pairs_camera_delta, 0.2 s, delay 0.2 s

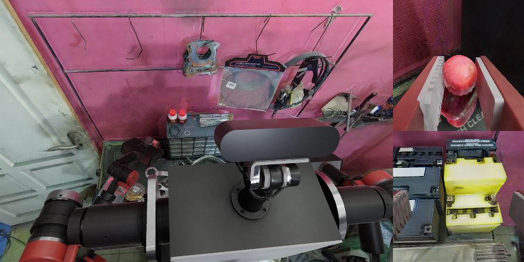R 454 79 982, -9 -33 94, 100 -5 8, 70. L -195 56 1064, 33 -26 91, 89 41 -20, 20. Base. Camera 1045, 6 -56 -83

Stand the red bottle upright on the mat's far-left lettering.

R: position x=+0 y=+0 z=+0 rotation rx=-0.1 ry=+0.0 rz=-0.1 | L: position x=+0 y=-1 z=+0 rotation rx=+0.2 ry=+0.1 rz=-0.1 grip=-6 | base forward=+0 left=+0 turn_left=+0.0
